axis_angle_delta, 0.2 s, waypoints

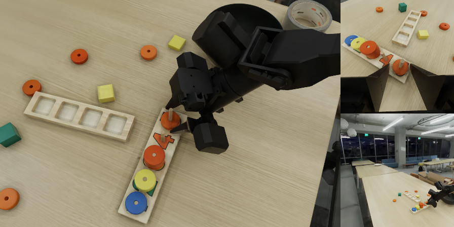R 475 -120 31, 67 17 -72, 25 -97 0, 47. Camera 456 129 549, 4 -44 -89, -100 -9 -1

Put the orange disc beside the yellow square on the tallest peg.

position: 0.0 0.0 0.8; rotation: 0.10 0.19 0.98 0.3; gripper: 4.8
